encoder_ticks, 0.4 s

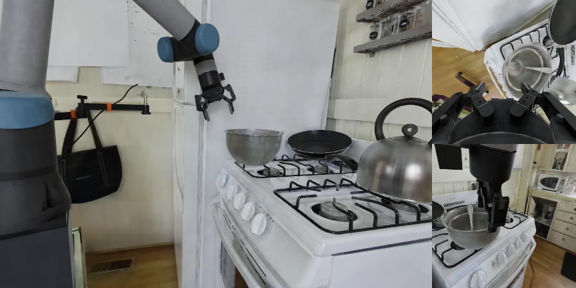R joints -171 -81 109 -129 -104 -39, 542 156 194, 23 -22 -95, 69 -66 31, 85. Camera 96 -539 223, 52 84 -16, 85 -52 3
99,1125,3286,575,862,1603,85

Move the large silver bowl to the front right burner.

103,1129,3288,568,860,1597,85
